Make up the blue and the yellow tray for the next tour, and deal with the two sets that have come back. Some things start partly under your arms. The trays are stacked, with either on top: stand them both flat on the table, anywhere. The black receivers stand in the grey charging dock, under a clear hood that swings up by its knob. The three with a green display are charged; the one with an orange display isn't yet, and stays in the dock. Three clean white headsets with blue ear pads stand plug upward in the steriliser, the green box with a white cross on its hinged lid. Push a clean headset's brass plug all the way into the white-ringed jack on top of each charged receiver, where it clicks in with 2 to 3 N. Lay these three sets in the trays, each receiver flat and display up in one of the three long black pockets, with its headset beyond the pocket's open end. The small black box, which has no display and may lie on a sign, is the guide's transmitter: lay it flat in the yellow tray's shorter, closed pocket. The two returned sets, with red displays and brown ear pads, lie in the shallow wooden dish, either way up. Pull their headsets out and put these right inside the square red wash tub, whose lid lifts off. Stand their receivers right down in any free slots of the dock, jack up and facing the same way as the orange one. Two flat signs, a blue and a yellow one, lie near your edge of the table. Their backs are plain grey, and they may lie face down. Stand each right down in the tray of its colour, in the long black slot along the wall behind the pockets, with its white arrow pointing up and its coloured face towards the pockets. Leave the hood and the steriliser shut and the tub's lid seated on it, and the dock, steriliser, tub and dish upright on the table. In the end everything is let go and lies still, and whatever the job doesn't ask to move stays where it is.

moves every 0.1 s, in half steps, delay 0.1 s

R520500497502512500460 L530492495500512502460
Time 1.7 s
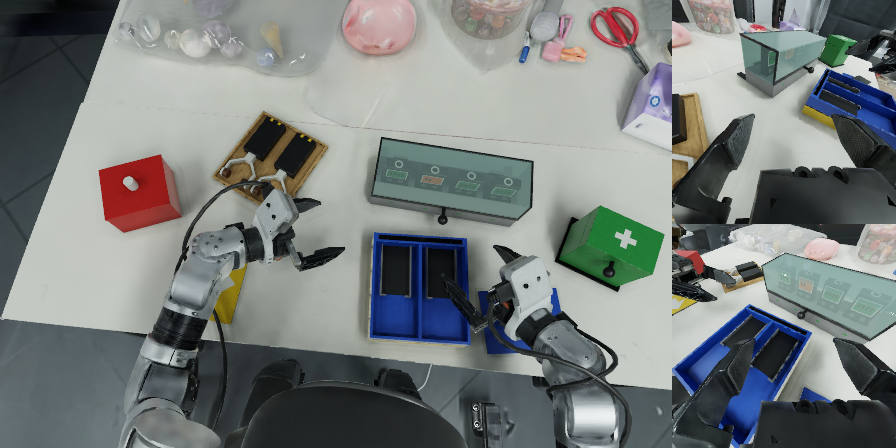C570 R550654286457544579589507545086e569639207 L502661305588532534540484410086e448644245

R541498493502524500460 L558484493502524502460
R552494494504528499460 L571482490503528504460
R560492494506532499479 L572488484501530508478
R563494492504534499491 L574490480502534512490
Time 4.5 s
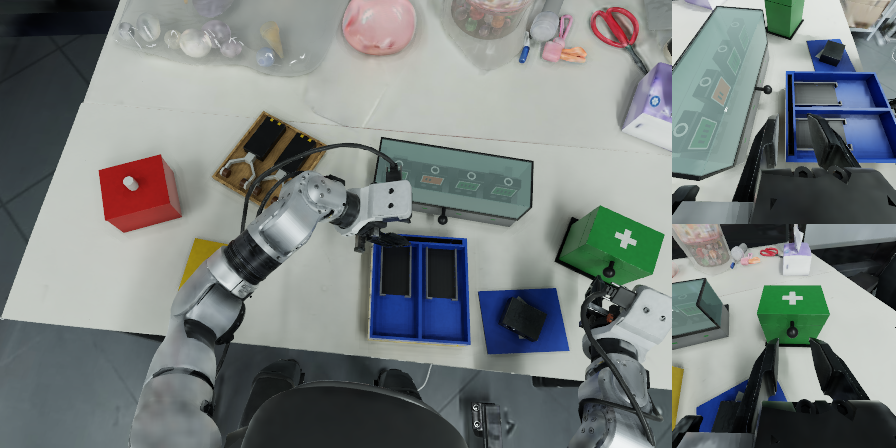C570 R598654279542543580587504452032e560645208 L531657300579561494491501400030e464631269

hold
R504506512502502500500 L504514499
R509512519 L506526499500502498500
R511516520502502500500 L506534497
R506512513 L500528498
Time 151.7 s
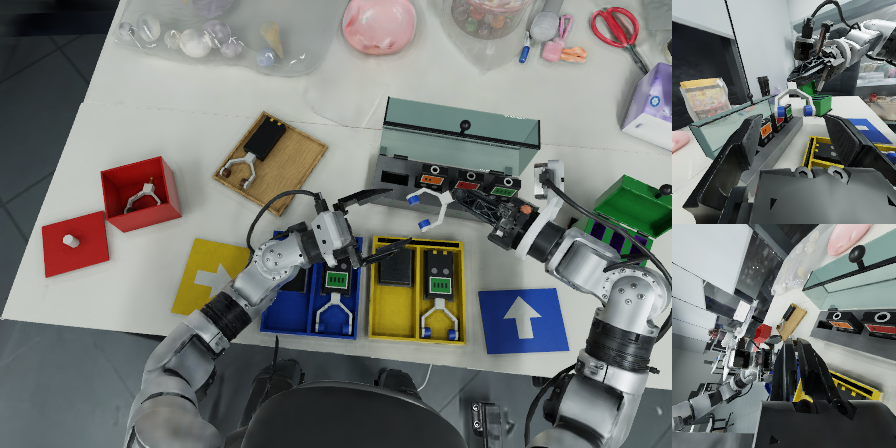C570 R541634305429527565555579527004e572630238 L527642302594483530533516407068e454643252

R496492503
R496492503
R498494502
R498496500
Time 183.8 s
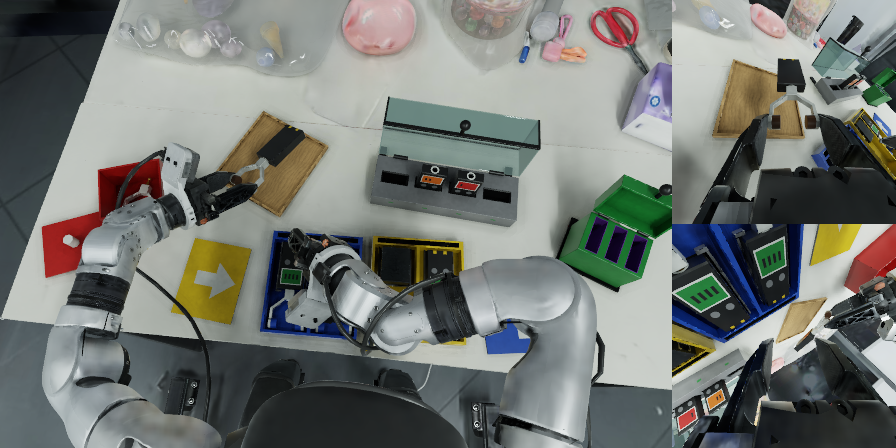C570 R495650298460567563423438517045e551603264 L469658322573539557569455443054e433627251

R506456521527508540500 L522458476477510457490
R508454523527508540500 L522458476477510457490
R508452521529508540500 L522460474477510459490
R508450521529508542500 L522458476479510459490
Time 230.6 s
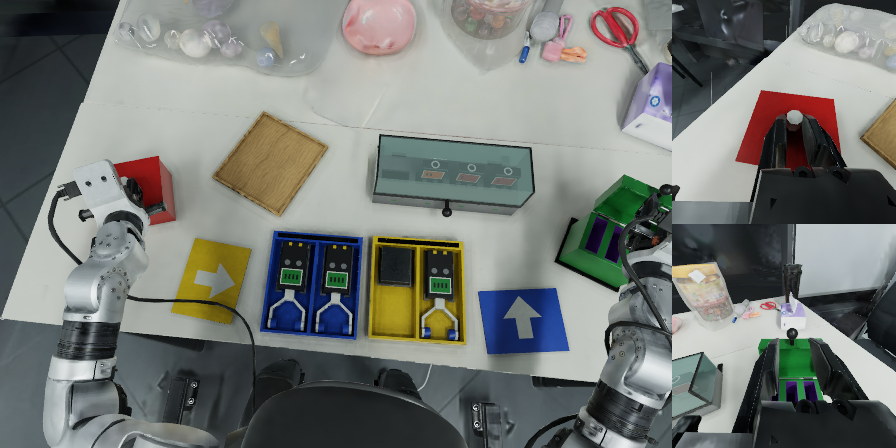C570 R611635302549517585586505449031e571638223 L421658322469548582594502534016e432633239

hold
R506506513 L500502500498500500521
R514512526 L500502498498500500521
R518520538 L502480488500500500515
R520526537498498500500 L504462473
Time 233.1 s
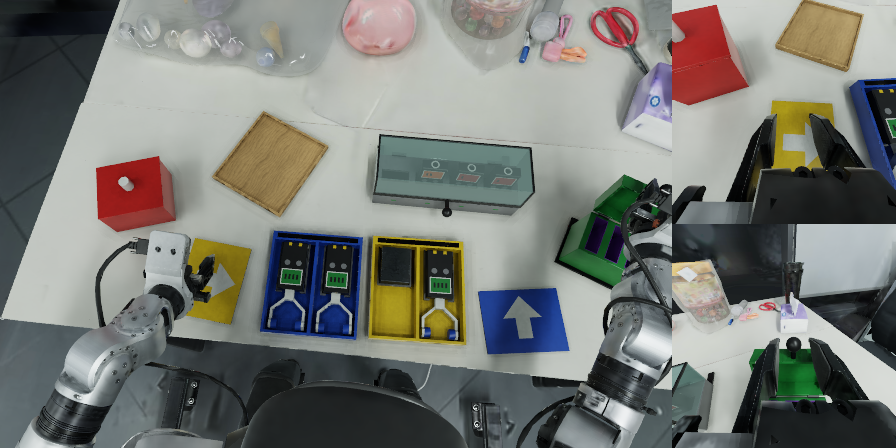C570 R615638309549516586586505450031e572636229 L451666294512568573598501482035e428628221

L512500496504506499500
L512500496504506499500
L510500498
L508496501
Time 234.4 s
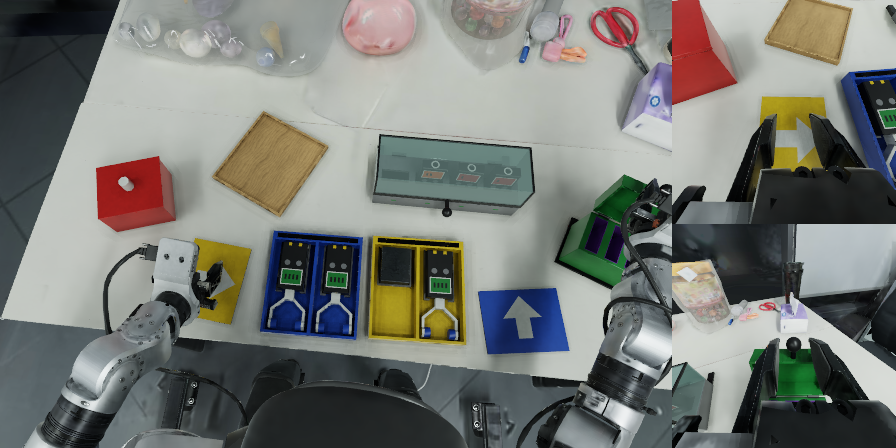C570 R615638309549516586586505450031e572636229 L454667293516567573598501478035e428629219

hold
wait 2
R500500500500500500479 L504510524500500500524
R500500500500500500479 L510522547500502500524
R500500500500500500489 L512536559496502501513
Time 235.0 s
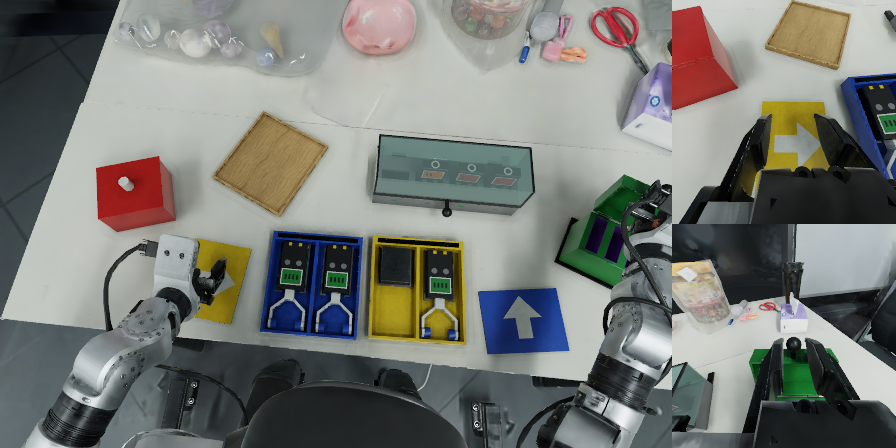C570 R615638309549516586586505450019e572636229 L454666296516565574598501478052e428629221

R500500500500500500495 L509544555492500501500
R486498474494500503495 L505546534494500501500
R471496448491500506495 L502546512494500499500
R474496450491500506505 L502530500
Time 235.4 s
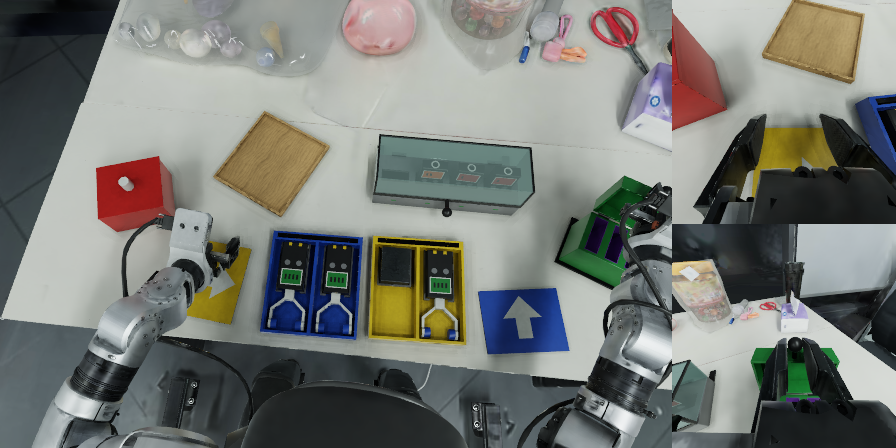C570 R613638307548517586587505450016e571636228 L456672305516567573597501477059e431633231

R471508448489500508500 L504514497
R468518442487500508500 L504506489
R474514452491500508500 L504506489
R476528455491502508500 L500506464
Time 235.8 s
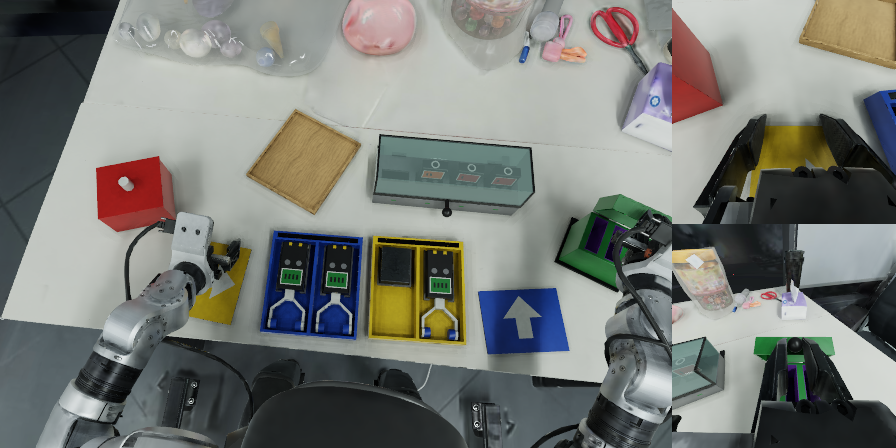C570 R608639297547525584587504450016e571639219 L455674304516566573597501478059e431634229

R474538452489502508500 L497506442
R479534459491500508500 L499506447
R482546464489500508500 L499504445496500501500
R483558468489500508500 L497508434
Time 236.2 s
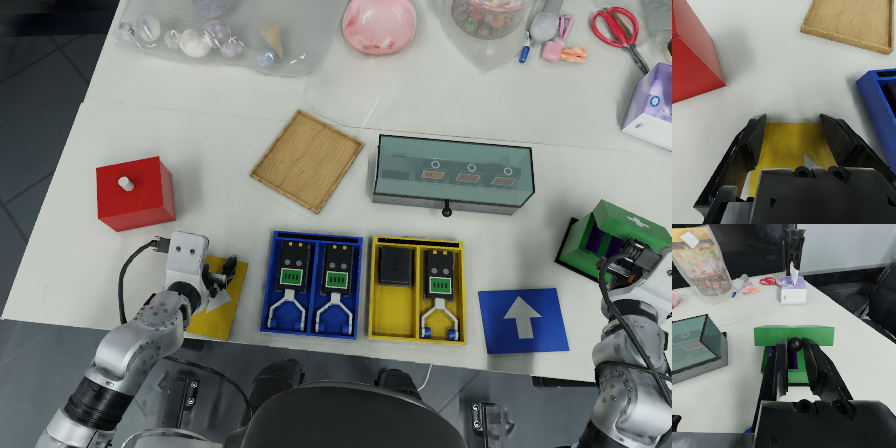C570 R604645290547531583586504450016e568641213 L454674297516566574598501478059e430632222

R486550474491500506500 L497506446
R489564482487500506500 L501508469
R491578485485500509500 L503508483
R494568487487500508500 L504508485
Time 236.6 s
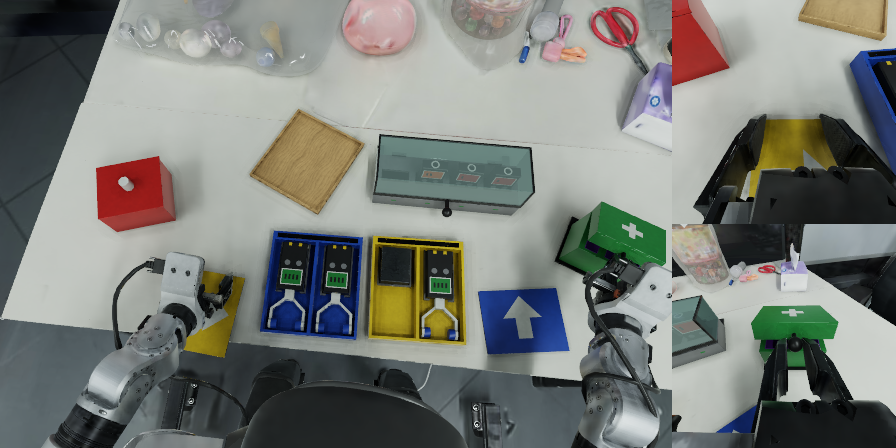C570 R602653286546537581586504449016e566642209 L454673290515566574598502478059e429629216

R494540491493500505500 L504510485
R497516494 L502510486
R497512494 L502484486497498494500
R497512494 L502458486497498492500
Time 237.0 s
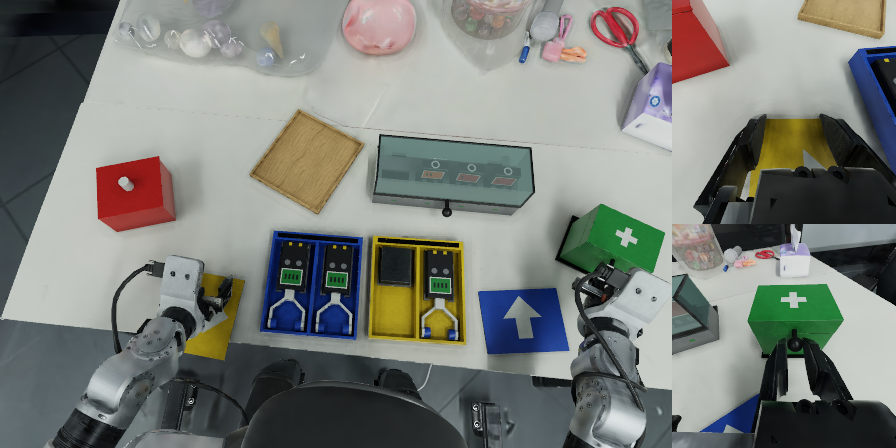C570 R601658286545540580586505449016e564643209 L453673289515566574598502478059e429628214

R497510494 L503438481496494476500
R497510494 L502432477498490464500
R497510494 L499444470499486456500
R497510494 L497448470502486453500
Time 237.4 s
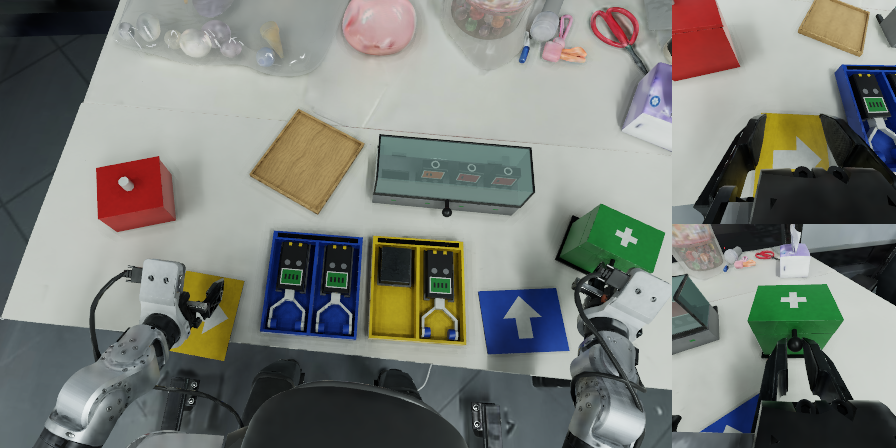C570 R601658286545540580586505449016e564643209 L452665285520566573598489483059e428623210

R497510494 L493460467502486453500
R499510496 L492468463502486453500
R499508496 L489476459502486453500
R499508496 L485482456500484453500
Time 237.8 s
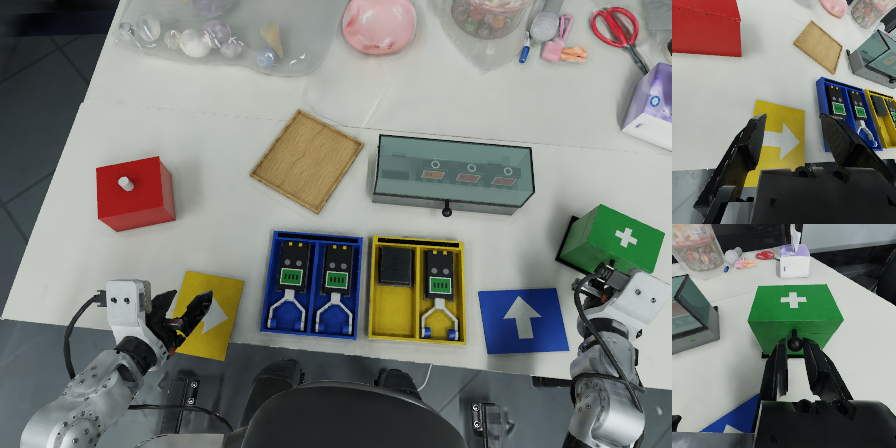C570 R601658286545540580586505449016e564643208 L451659278531559575593464490059e432619200

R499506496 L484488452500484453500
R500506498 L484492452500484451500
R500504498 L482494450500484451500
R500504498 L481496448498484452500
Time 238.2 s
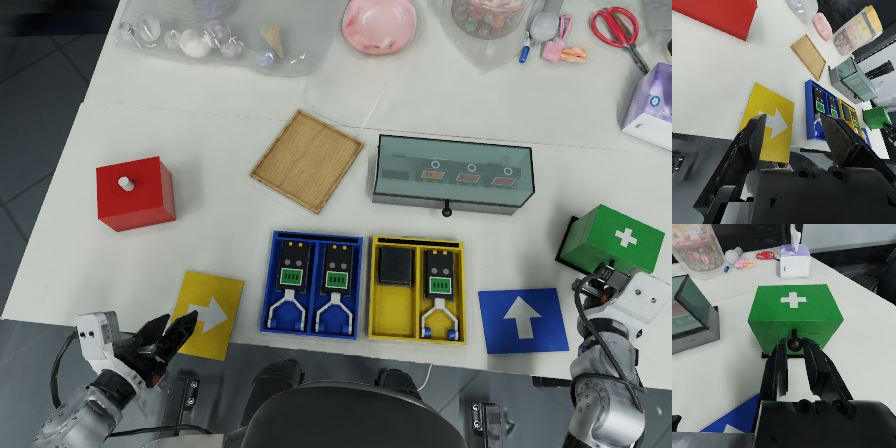C570 R601658286545540580586505449016e564643208 L449657270539549578580441497059e437616192

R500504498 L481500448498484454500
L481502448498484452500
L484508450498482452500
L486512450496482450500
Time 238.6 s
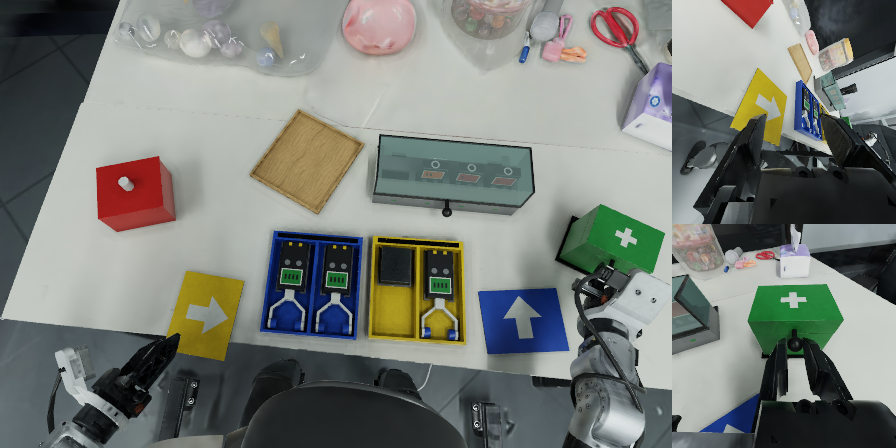C570 R601658285545540580586505449016e564643208 L447656262545538581562422502059e441614188

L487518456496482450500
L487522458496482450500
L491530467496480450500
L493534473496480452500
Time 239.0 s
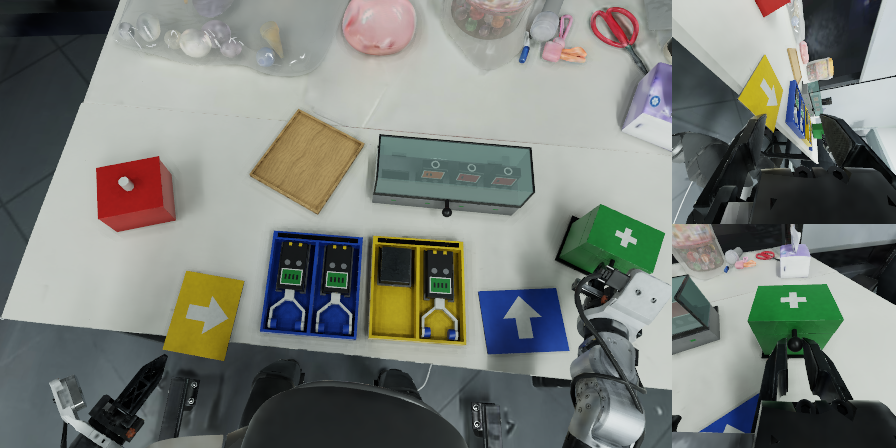C570 R601658285545540580586505449016e564643208 L445659255547526584539408507059e442616188

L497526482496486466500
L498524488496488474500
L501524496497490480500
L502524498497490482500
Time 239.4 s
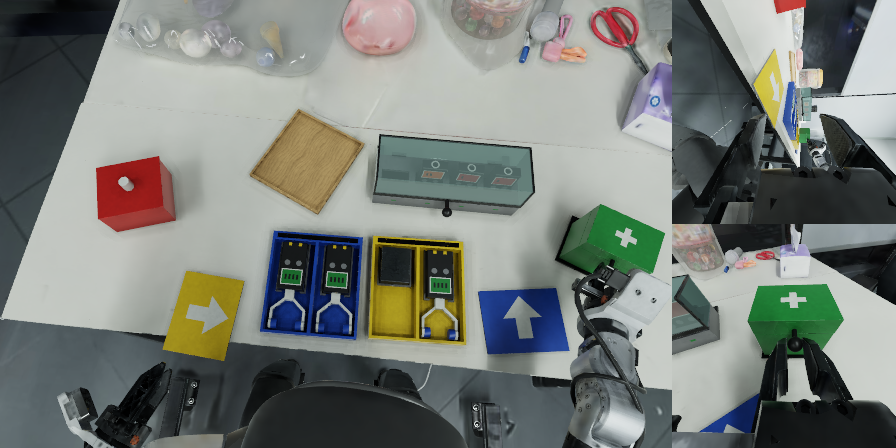C570 R601658285545540580586505449016e564643208 L445663254546518587522403509059e441620190

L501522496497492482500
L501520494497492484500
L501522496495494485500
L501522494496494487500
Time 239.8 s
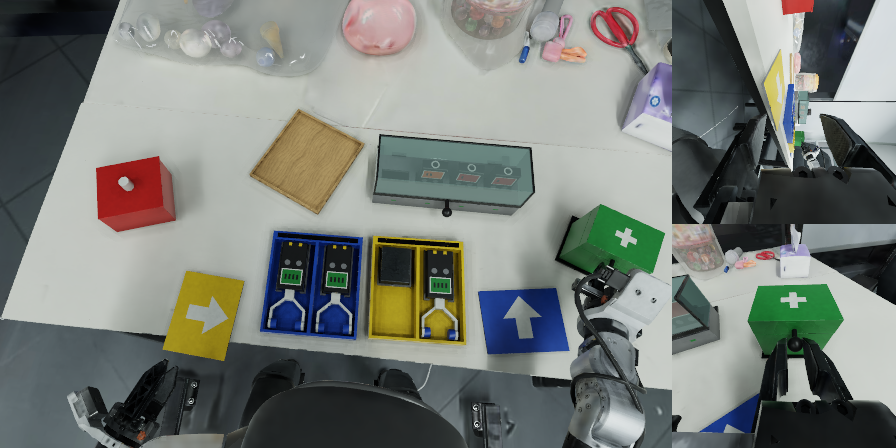C570 R601658285545540580586505449016e564643208 L445666255544514589514401509059e441624192

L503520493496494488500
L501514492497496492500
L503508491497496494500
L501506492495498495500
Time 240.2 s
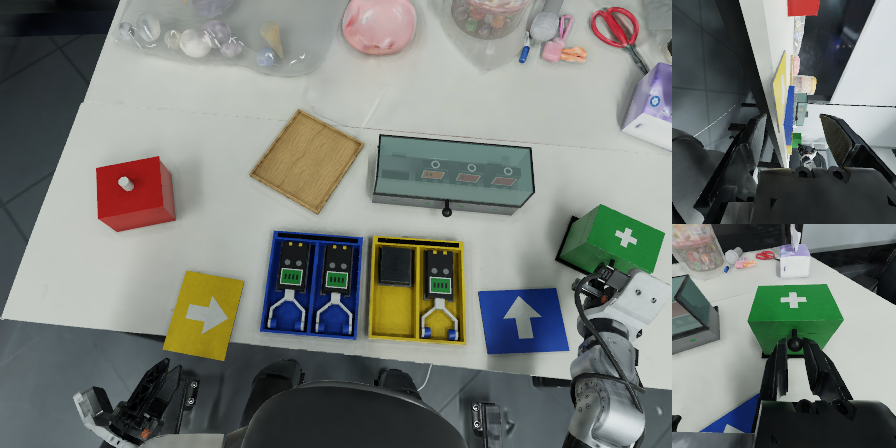C570 R601658285545540580586505449016e564643208 L445668255543512589509401509059e442626193

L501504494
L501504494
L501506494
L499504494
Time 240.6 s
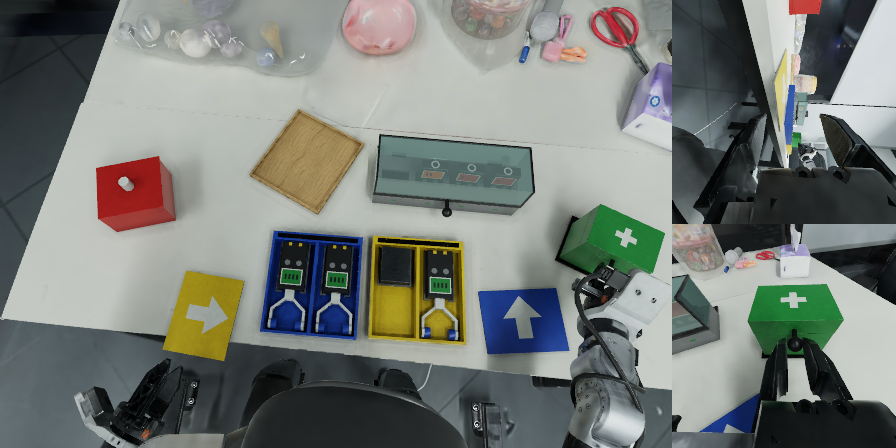C570 R601658285545540580586505449016e564643208 L446668255544513589509401510059e441626193

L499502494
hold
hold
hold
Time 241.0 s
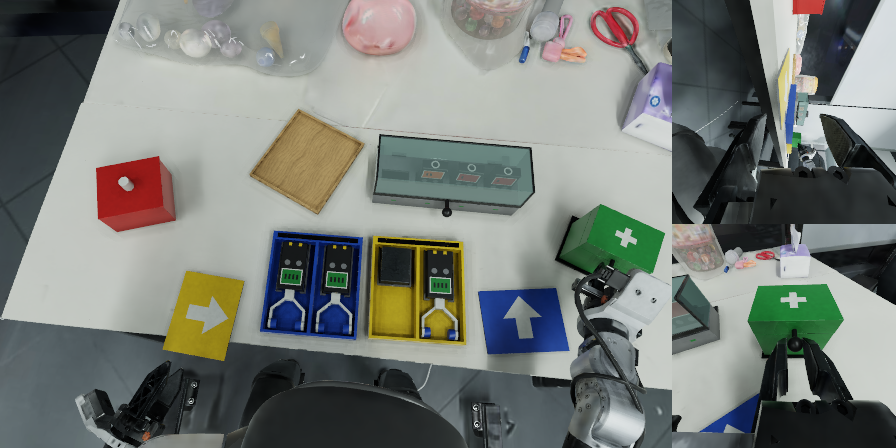C570 R601658285545540580586505449016e564643208 L446669254544514589508401511059e442626193

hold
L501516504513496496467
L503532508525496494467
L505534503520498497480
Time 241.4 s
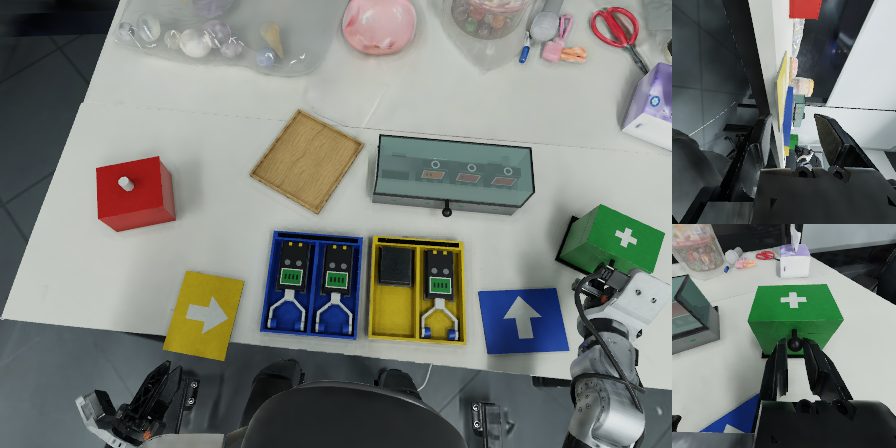C570 R601658285545540580586505449016e564643208 L445669255541507591504400506038e442627194

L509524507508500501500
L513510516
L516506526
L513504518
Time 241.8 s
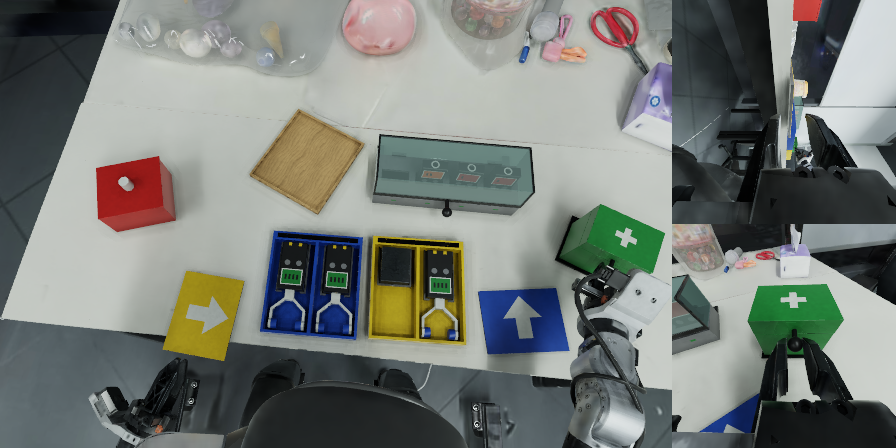C570 R601658285545540580586505449016e564643208 L447673257540502592504400500027e443633198

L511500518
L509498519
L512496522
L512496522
